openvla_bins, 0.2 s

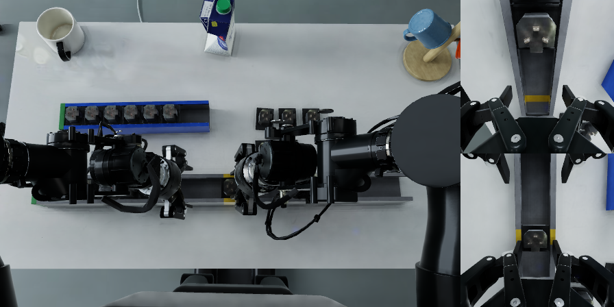R 13 67 833, -27 22 94, -1 -97 23, 47. L -90 73 847, 30 22 93, 0 -97 23, 78. Camera 904, 1 -23 -97

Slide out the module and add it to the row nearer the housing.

126 129 128 128 128 128 134 127 129 130 128 128 128 228
